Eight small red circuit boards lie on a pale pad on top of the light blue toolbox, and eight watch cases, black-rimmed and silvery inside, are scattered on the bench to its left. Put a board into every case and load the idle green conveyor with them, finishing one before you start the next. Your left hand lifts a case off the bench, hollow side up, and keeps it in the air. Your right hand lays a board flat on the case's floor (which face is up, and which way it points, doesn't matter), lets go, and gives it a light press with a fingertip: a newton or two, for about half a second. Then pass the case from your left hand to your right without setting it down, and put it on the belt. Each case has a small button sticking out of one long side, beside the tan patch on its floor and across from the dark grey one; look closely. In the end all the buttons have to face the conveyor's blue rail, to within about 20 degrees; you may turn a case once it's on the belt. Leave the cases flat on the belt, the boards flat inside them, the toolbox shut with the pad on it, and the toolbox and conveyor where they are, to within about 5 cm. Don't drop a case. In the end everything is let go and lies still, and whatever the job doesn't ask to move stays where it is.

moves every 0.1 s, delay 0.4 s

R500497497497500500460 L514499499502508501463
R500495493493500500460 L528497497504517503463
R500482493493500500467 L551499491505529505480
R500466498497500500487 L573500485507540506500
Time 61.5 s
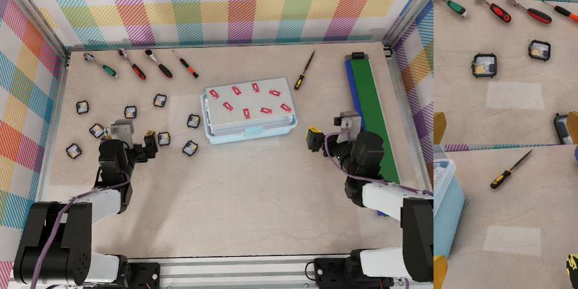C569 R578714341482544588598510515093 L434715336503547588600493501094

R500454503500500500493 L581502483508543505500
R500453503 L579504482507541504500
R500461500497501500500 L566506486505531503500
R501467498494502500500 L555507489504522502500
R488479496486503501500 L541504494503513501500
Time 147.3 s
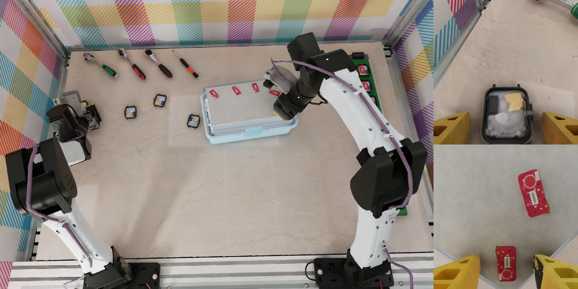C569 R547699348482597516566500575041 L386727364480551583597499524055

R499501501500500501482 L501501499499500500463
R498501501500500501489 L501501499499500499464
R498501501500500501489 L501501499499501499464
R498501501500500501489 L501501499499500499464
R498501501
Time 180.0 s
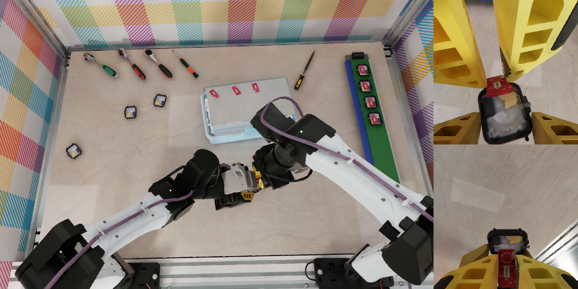C569 R522696293474596488539499408013 L517701294585551510513498401039

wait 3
R497504499
R494506498498499500490
R493509497
R493513498
R495514499
R498516499497501498490
R501516497496501498490
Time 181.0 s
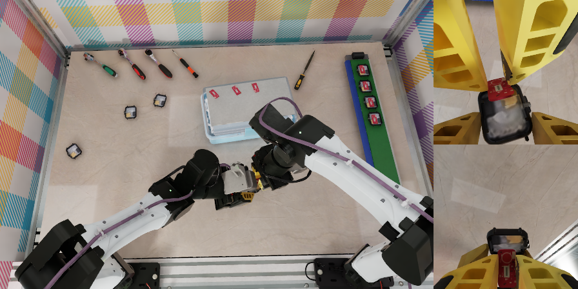C569 R521696293474596488540499408013 L517701294585551510513498401039

R503516496496501497490
R503514495496501497490
R503514495496501497490
R504514495496501497490
R504514495496501497490
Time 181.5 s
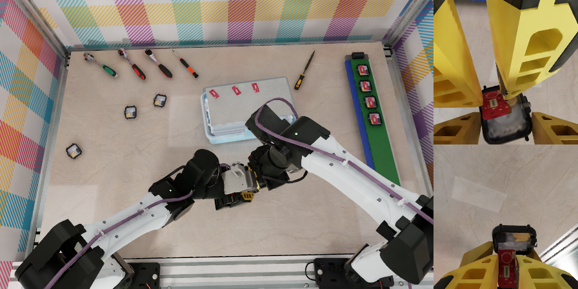C569 R519697294473596489541501409013 L517701294585551510513498401039

R503512496496501497490
R502507498
R501503499
hold
hold
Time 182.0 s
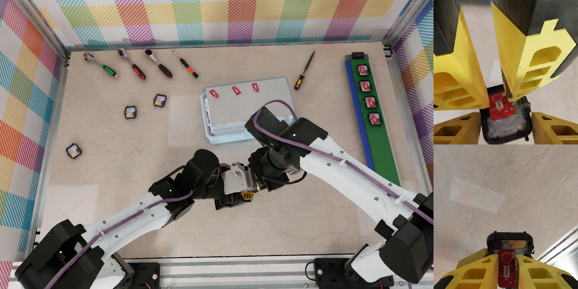C569 R520699293475596487541499409013 L517701294585552510513498401039

hold
hold
R501499497499499500514
R502499494497499500506
R503494492493500499500
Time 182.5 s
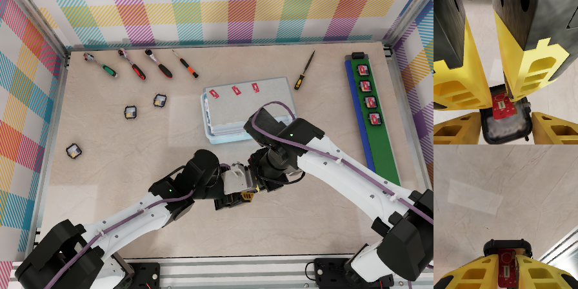C569 R520700292476596486540497409013 L517701294585552510513498401039

R504488490489500499500
R502487494488501500500
R498486498488501501500
R499488499491501502500
R500490496493500501500
R499497494495499502488
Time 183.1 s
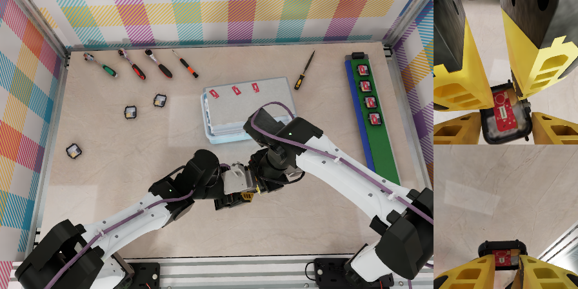C569 R520700292477596483540493409018 L517701294585552510513498401039

R497502496497499502488
R496504496497499502500
R496506496497499502500
R497510496497499502500
R497513495497499502500
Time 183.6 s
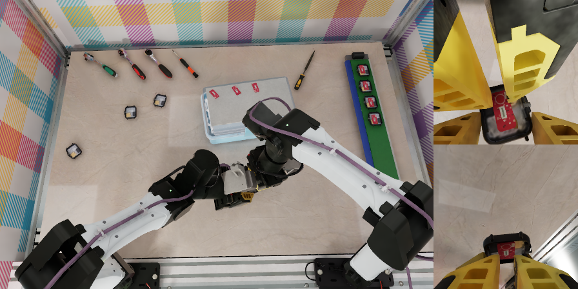C569 R520699292476595478538488408007 L517701294585552510513498401039

R497510495497499502500
R498508496 L502497502
R500505497 L503494503502500497490
R500505497 L504494503502501497490
R502501496497499499500 L504494503502501497490
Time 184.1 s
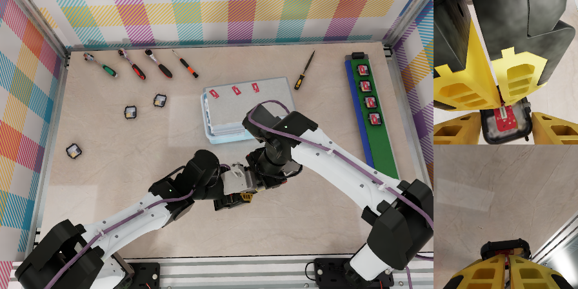C569 R519702292475594476538487409003 L516702293584554509513497401039

R503498495497499498500 L504494502502501497490
R504493495497499498500 L504494502502501497490
R506488495496499498500 L504494502502501497490
R507483496497497499500 L504494502502501497490
R509480496497495500500 L503496501
R514480498500484504500
R519479500502475508500 L499503499
R520479502506462515500 L497506498498500502490
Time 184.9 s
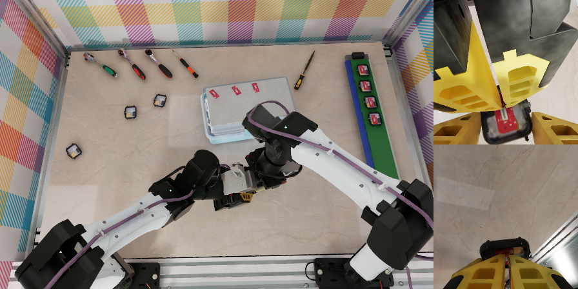C569 R519701292475594476539487409003 L516702294584553510513497401039

R520479503509452520500 L496508497497500503490
R516480502513446526500 L495510496497499504490
R512480502515443531500 L495512496496499504490
R505481500517443535500 L494512497496499504490
R501482497518444538500 L494511497497499504490
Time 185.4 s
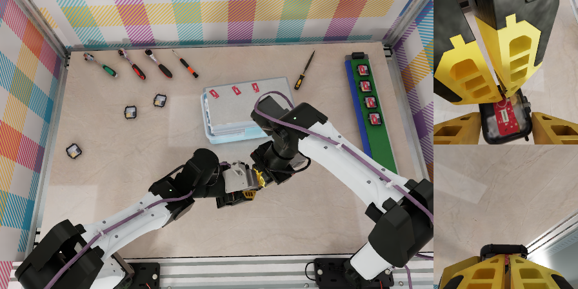C569 R524697293473593474560495420003 L518699295587548511512500401038

R498485495520446540500 L495511497497499504490
R497488493521448541500 L495511496497499504490
R496490494525451542500 L496509498497499503490
R494490497529453544500 L496508499498499503490
R493492500534455545500 L497506499
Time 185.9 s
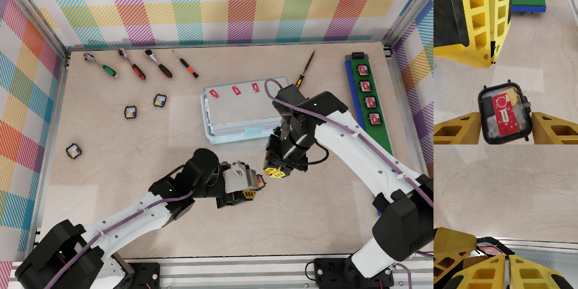C569 R530695297460587470591532472003 L518699295587548510512500401038

R492492504539457546500 L498505499
R492493506543458545540 L498504500
R492493507546460545540 L499503501
R492493507549460543534 L499503501
R492493506551460541514 L499502500
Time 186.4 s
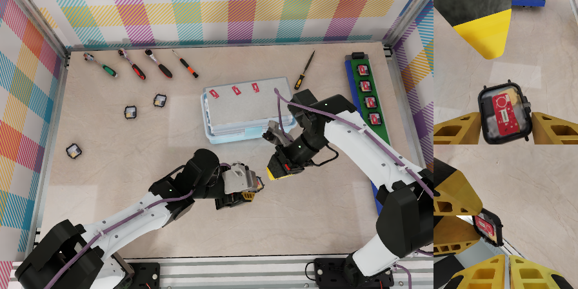C569 R532699295444574463567567532003 L517700294586551509512498401038

R491493506552460538507 L499502500
R491493505553460536500
R491493504547465531500
R490493503541470526500
R489491503530479520500
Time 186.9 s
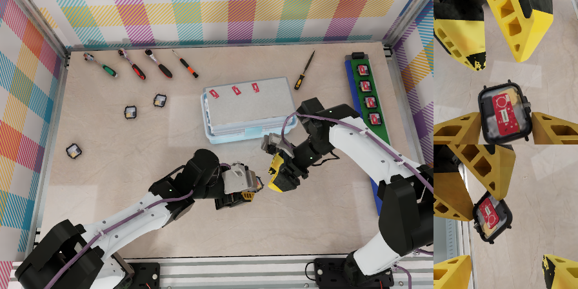C569 R531704297431563464509556582055 L517701294585551510513498401038

R487489502521487516500
R484488499512493512500
R481487497506497510500
R481484496504498509500
R482483497503500508500
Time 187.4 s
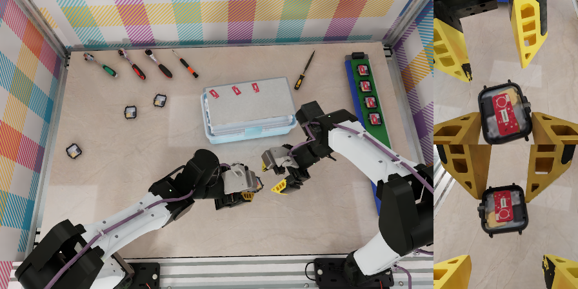C569 R529706299429562466466512593055 L517701294585551510513498401038

R485482497503500508500
R487481496502500508500
R490481498502500508500
R492481499502500508500
R493481499502500507500
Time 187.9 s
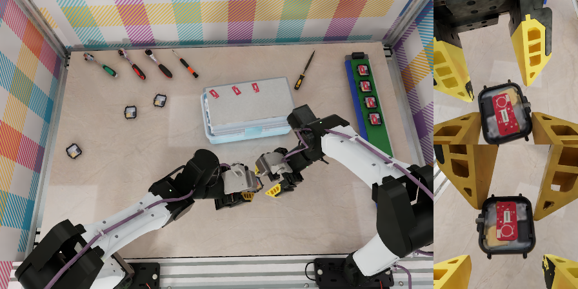C569 R525708297429561465460506592055 L517701294585551510513498401038

R493481499502500507500
R493481499502500507500
R493481499502500507500
R494483500501501507500
R496488500500501505500
R497494501
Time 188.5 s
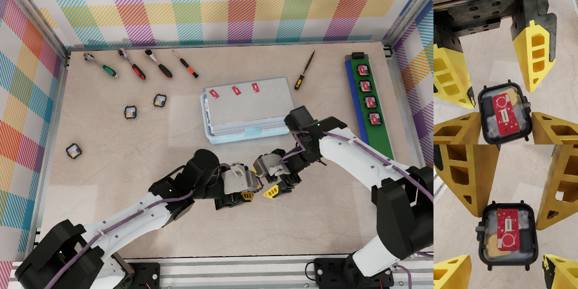C569 R524708296429561465460506591055 L517701294585552510513498401038

R499498501
hold
hold
hold
R500500501501500500460
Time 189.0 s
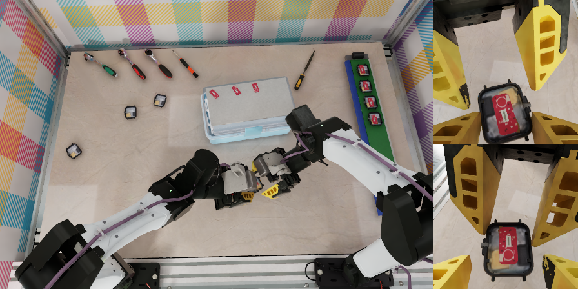C569 R522704296425557466460502592055 L517701294585552510513498401038

R500500501501500500460
R500501501501500500464
R501501501501500499465
R501501501501500499465
R500501501
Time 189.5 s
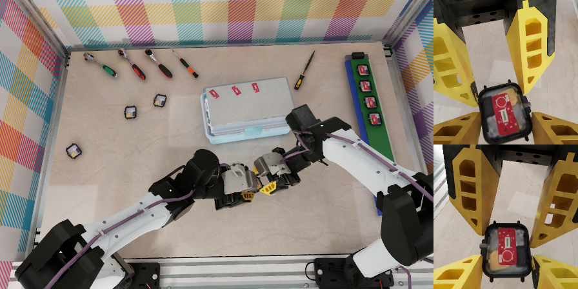C569 R522703296425557466460502592037 L517701294585551510513498401038

R500501501
R501501501
R500500501
R500500501
R501500501 L500501500500500500519
R501500500 L500501499500501500519
R509500504 L491501495500501500517
R518499508 L481501491
R537502520501513500490 L465499498500494498500
R554504530500527499490 L453490509502488496500
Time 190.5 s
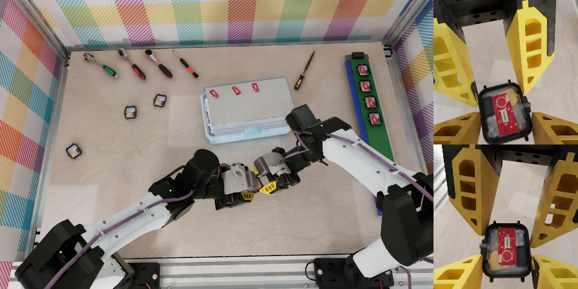C569 R522703296425557467460502592037 L517701294585552510513498401047

R569508531498538499490 L446486530505478493500
R573508531499544499490 L444489546505471493500
R573509533499547500490 L442495555505466493500
R574510534499548500490 L441494562506463493500
R576510536500549500490 L441490564509462493500
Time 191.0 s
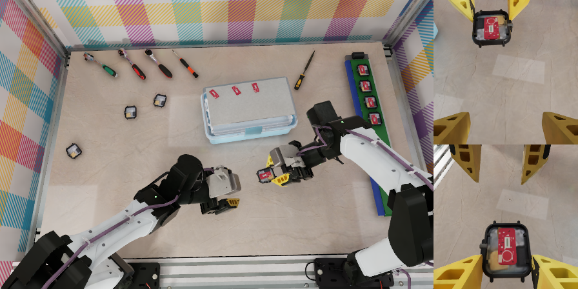C569 R534704304420557482478499597037 L504705294583554517522497402056

R578510537500549499490 L440489566510461493500
R581509538501550499490 L438493566509460494500
R583508538501552499490 L434496565508459494500
R585508536501553499490 L432495564509459495500
R587506535502553499490 L431493564510458495500
